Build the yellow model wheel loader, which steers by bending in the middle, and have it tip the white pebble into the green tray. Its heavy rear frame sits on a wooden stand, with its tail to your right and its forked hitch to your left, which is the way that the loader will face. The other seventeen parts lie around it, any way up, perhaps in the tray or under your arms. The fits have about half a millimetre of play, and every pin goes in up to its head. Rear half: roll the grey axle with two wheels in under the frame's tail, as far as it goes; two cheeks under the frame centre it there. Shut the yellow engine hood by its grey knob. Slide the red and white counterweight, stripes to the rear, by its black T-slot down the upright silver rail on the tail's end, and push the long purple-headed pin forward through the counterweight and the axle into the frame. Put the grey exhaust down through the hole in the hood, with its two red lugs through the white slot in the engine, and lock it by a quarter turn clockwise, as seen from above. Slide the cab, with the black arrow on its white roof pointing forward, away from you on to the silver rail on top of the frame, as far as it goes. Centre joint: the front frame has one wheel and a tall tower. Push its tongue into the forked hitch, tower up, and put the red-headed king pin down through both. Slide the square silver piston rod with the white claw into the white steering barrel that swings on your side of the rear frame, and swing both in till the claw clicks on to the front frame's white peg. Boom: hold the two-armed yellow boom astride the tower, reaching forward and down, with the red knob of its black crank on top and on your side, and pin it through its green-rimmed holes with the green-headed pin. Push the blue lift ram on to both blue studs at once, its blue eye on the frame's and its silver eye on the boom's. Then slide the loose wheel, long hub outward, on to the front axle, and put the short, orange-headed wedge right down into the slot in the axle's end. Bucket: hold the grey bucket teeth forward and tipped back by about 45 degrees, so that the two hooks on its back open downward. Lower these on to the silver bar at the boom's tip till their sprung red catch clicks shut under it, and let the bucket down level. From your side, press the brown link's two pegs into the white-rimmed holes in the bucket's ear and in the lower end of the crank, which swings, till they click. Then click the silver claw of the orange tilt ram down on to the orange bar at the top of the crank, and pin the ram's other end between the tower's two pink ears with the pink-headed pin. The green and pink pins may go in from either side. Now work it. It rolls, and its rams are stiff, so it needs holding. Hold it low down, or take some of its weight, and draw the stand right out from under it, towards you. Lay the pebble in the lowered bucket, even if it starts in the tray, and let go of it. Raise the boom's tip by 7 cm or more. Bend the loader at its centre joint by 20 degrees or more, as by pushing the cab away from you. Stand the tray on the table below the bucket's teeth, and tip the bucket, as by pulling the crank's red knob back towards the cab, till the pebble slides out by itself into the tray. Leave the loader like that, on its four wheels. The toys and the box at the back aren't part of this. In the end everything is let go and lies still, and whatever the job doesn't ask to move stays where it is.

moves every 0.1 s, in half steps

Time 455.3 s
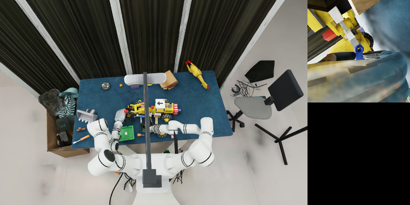C563 R485824384480510597451585481013e579760338 L457827390571563530475483595008e423747339

R499498508
R499498508
R499500508
R498498506
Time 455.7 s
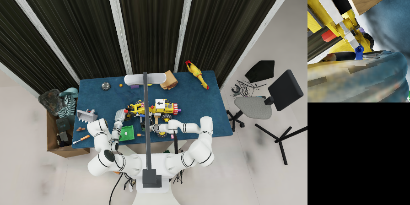C563 R485824385480511597451585481013e578759339 L457827390571563530475482595008e423747339

R500498506
R500500500
hold
hold
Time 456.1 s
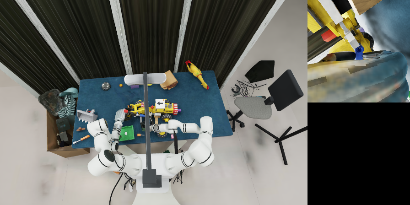C563 R485824386480510597451585481013e578759339 L457827390571563530475482595008e423747339

hold
hold
R500500502
R498502506
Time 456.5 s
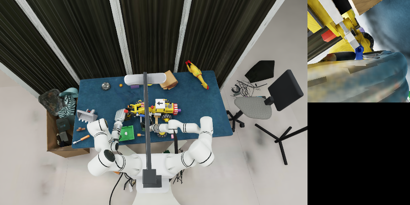C563 R485824386480510597451585481013e578759339 L457827390571563530475482595008e423747339

R497502508
R500500500
R500500500
hold
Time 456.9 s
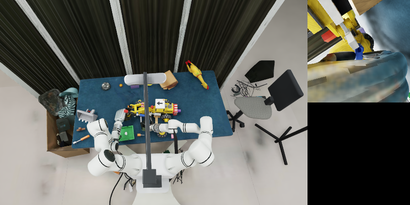C563 R485824386480510597451585481013e578759339 L457827390571563530475482595008e422747339

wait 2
R498500502
R500500504
R500500506
R500500506
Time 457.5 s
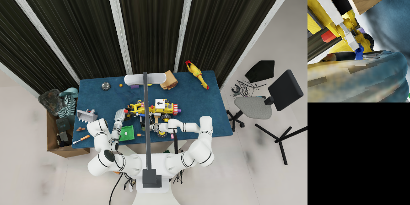C563 R485824387480510597451585481013e578759340 L456827390571563531475482595008e422747339

R500500500
R500500500
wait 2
R502500502
R502500504
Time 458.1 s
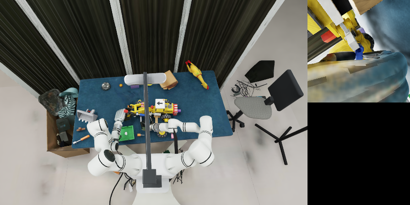C563 R485824387480510597451585481013e578758340 L456827390571563531475482595008e422747339

R501500506
R501500508
R501500508
R500500500
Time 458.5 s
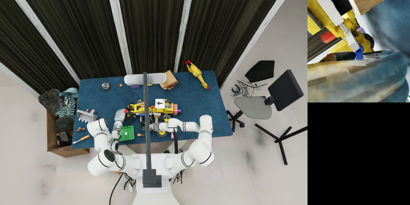C563 R485824388480510597451585481013e578758341 L456827390571563531475482595008e422747339

R500500500
hold
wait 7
R502498502
R504496502
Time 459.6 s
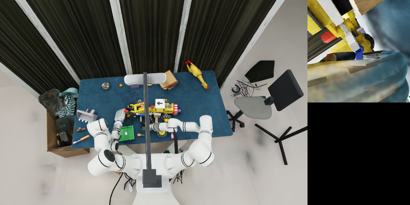C563 R485824388480511597451585481013e578758340 L457827390571563530475482595008e422747339

R504496504
R501498506
R501498508
R501498510
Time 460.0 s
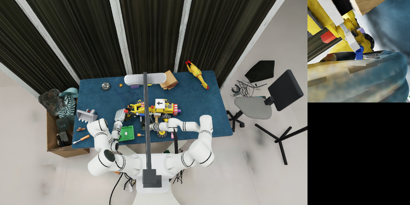C563 R485824388480511597451585480013e578757341 L457827390571563531475482595008e422747339

R503498512
R503498512
R503498510
R503498510
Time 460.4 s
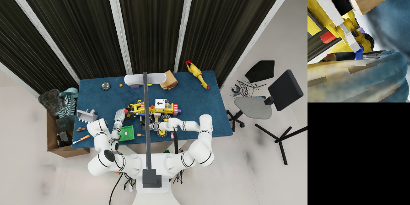C563 R485824388479511597451585480013e578757341 L456826390571563531475482595008e422747339

R503498508
R503498508
R503498508
R503498508
R503498508
R503498508
R503498508
R503498508
R503498508
R503498508
R502498502500500500514
R502498498500500500510
R502500498500500500505
hold
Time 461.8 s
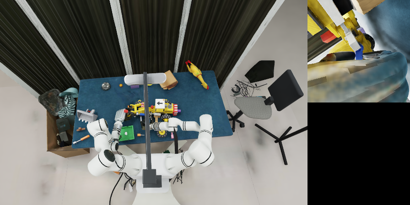C563 R485824388479511597451585480014e578757341 L457827390571563530475482595008e423747339

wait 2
R503500492
R503500486
R503500484
R503500486
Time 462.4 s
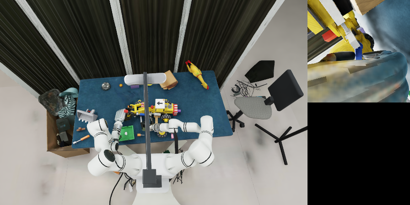C563 R485823386479511597451585480014e579758340 L457827390571563530475482595008e423747339

R503502488
R501502488
R503500486
R503500488
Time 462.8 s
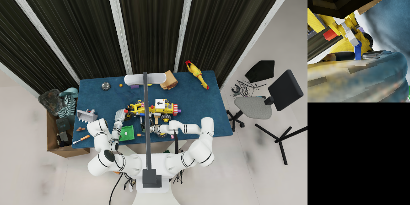C563 R486823383479511597451585480014e580760338 L457827390571563530475482595008e423747339

R502500496
hold
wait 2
R500492498491500507500
R498484498483502515500
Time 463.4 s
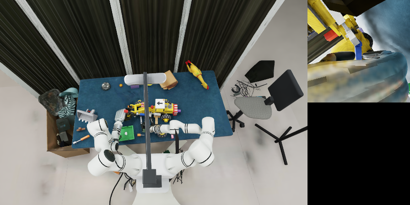C563 R486822383480515597448582477014e581758339 L457827390571563530475482595008e423747339

R498480498481502516496
R498480496481502516500
R500480496481502516500
R500480496481502516500
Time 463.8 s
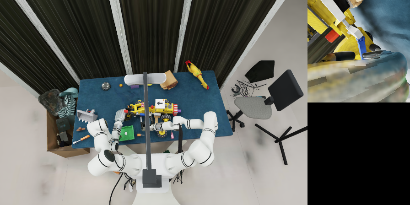C563 R486818382479526594438571466014e583748344 L457827390571563530475483595008e423747339

R498480498481502516500
R498482500481502516500
R488490503485502513496
R477496508491502509500e458472523
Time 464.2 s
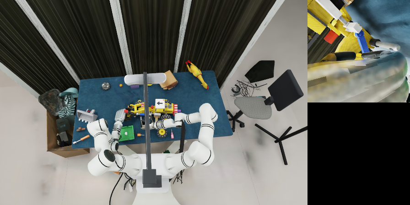C563 R484816382477535591430559460010e577736351 L457827390571563530475483595008e423747339

R471504506496500506500
R474508504
R478508502
R488506501
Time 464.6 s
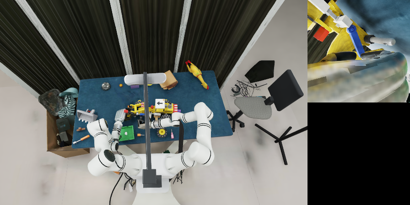C563 R479817383477536590430558459009e572736353 L457827390571563530475483595008e423747339

R490506501500500500494
R490506501500500500494
R488506501
R488506503
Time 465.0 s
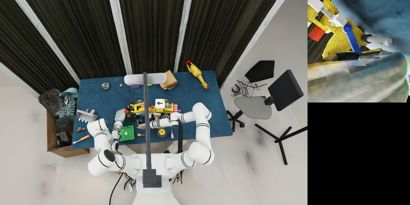C563 R477818384477536590429558459000e569737353 L457827390571563530475483595008e423747339

R486506503
R490504501
R496502500
hold
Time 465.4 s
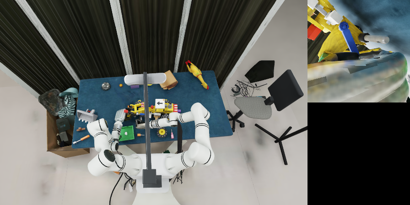C563 R475819384477536590429558459000e567737353 L457827390571563530475483595008e423747339

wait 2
R500500502
R500500506
R499500508
R501498508
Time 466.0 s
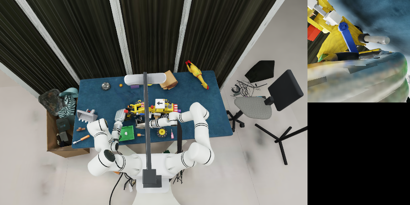C563 R475819385477536590429557459000e566736354 L457827390571563530475483595008e423747339

R501498508
R499498510
R499498510
R499498508
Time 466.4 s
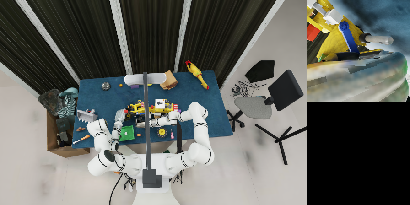C563 R475819386477536590429557459000e564735354 L457827390571563530475483595008e423747339

R501500508
R501500510
R501500508
R502498504
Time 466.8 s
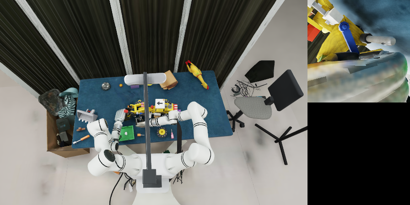C563 R475819387476536590429557458000e564734355 L457827390571563530475482595008e423747339

R502498504
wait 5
R508482479496502498514 L500500500500500500515
R514466455492504497514 L500500500500500500515
R512470453488504499509 L500500500500500500507
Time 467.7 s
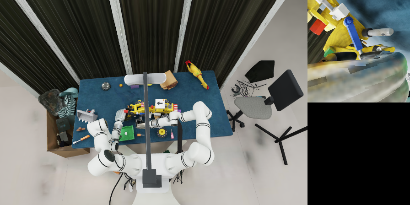C563 R476814382477539589430557457008e569732354 L457826390572563530476482595010e423747339

R521484470476508494512e505452506
R528488478469510489511
R526486482469508489515 L492494497
R524488482471504490512 L486486495
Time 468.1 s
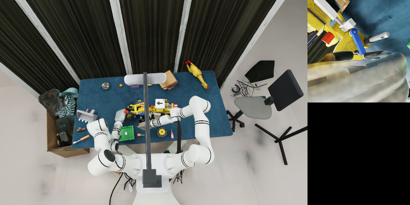C563 R482812378489561579429551451022e562715356 L457826389572563530475483595010e422746339

R524488482473502490515 L482482497
R524490482473502490512 L484482497
R526492482471504490516 L484480495500500502506
R526490482469504489513 L482478495500500500506
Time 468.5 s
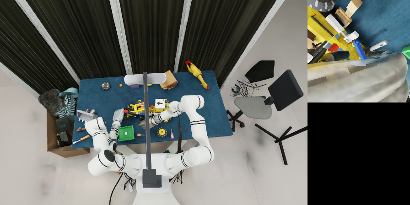C563 R488810375499578563430544444039e550702353 L454822388572563530475483595012e420743340

R526490482469504489516 L478476494502500500509
R526492482471504492513 L478476494502500502508
R528494480469504491515e490498497 L478476494500500502511
R530496480467506489511 L478474494500500500509
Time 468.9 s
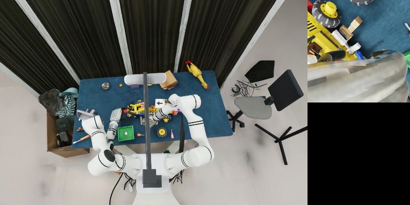C563 R494808372508590542428535440055e546699352 L450817386572563530475483595021e418739341

R532500479469506491513 L486484497500500500505
R530504476472506494511 L492494499
R524506480480506496506
R517506483486506499513
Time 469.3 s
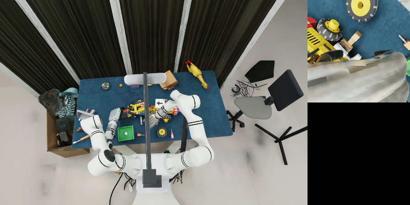C563 R499808369514596526426527438066e546701352 L449816386572563530475483595022e416738341

R515508485488508499513
R515510485490506501508
R513510485490506501500
R515510485490506499500
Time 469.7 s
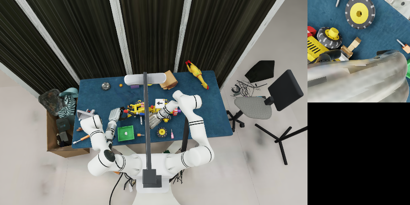C563 R502809367514597519423523440074e548703353 L449816386572563530475483595022e416738341

R513508487490506501500
R511506489492506501500
R507506491494504500500
R503504492
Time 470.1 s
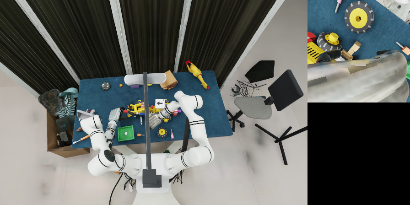C563 R503810366514598515421521442074e550704354 L449816386571563530475483595022e416738341

R502504494
R502504494
R500504494
R500504494
R500504494
R500502494
R503502492
R502502494
R500502494
R500504494
R502504494
R502504494
R500504494
R500504494
R502504494
R502504494
R500504494
R500504494
R502504494
R502504494
R500504494
R500504494
R502504494
R520518480494512505510
R535534467489524511510
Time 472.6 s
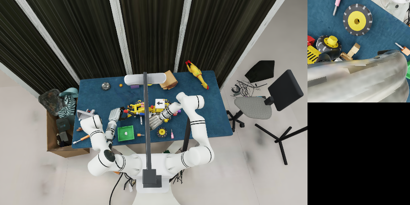C563 R506812364512599512418517446079e553705354 L449816386571563530475483595022e416738341

R528526474489520507506
R520520480491518507508
R520522480493520509508
R528528476491522507506
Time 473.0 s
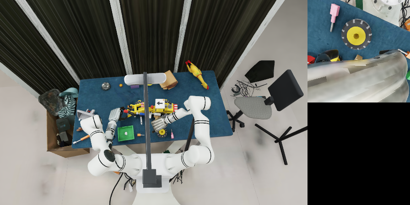C563 R511817360507600506410509457085e562710355 L449816386571563530475483595022e416738341

R513514487494514505500
R511510487494510503508
R509512487496510506508
R511514483496510506505
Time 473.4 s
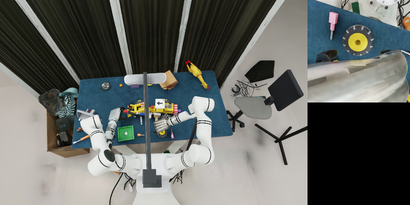C563 R514819358504600503407505464089e567713355 L449816386572563530475483595022e416738341

R507510485496510506500
R507510485496508504500
R507510487496508504500
R507510487496508504500
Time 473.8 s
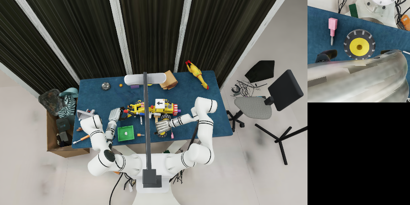C563 R516821357502600502405502470089e571715355 L449816386572563530475483595022e416738341

R505508488496506504500
R501506490
R497502494
R495500494
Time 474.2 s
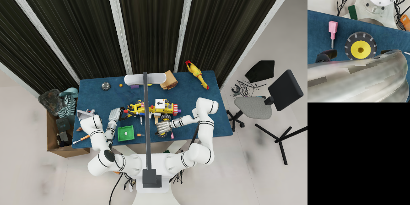C563 R517822356501600501404501472090e573717354 L449816386572563530475483595022e416738341

R495500494
R497500494
R497500494
R497500494
R497500494
R497500494
R498500496
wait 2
R500508498
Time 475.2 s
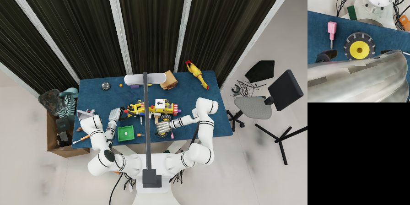C563 R516822355500600500404501472090e573717354 L449816386572563530475483595022e416738341

R500514498
R500514500
R500514500
R498514500
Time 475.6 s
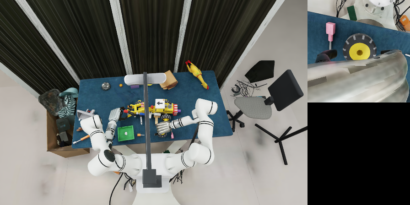C563 R516825355501600500404501472090e573720355 L449816386572563530475483595022e416738341

R498514498
R500514500
R500516500
R500516500
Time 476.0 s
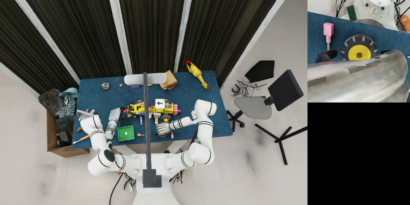C563 R516828355501600500404501471090e572723355 L449816386572563530475483595022e416738341

R500512500
R500510500
R500512498
R500512498
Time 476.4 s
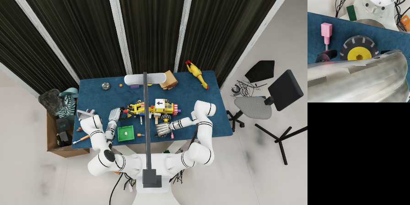C563 R516830355501600500404501472090e572725355 L449816386572563530475483595022e416738341

R500506498
hold
hold
hold
R500500500500500500460
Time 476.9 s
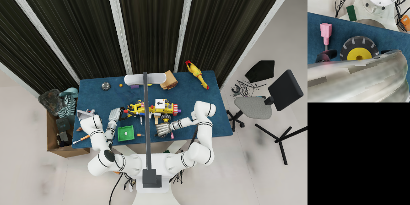C563 R516831355500600500404501472082e572726354 L449816386572563530475483595023e416738341

R500500500500500500460
R500500500500500500460
R500500500500500500460
R500500500500500500460
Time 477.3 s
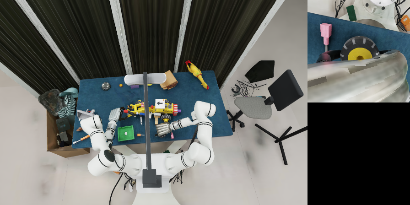C563 R516831355500600500404500472075e572725355 L449816386572563530475483595023e416737341

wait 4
R494484500496502500490 L493494491491494489505
R486466501492506499490 L483486483480488478505
R479458506492508499490 L480486480476484474506
R479462506492508499490 L482488480478484474505
